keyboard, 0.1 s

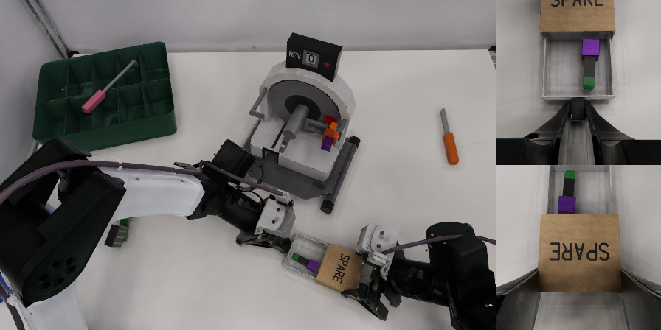R 152 680 161, -77 54 35, 41 0 91, 72. L 33 680 217, 80 46 -37, -42 0 -91, 12. Camera 703, -5 86 50, 100 5 0

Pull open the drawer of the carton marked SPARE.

R> x11 L> x12
